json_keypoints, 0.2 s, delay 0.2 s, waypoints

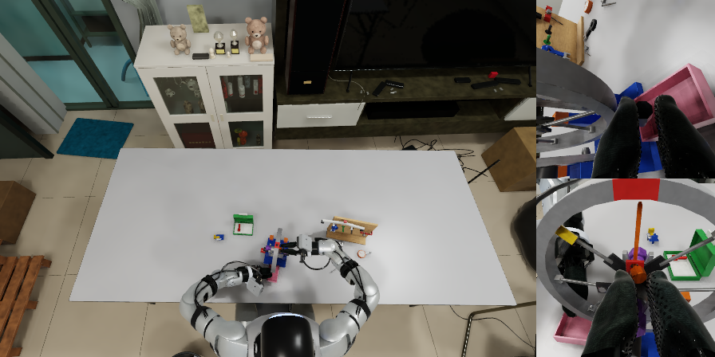R 301 -23 149, 7 97 -24, 100 -8 -1, 10. L 231 25 51, 14 -90 -42, -57 27 -77, 12. Camera 28 42 1169, 49 -1 -87, -1 -100 0
{"right": {"points": [292.3, -139.2, 178.2, 286.5, -21.9, 149.5, 315.9, -24.2, 149.3]}, "left": {"points": [214.2, 133.0, 100.9, 221.7, 29.7, 38.3, 239.8, 21.0, 62.8]}}

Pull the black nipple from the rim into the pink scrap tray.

{"right": {"points": [292.2, -138.9, 178.6, 291.0, -22.0, 149.6, 311.0, -23.6, 149.3]}, "left": {"points": [209.2, 132.8, 97.3, 210.4, 32.1, 28.4, 236.9, 19.2, 62.2]}}
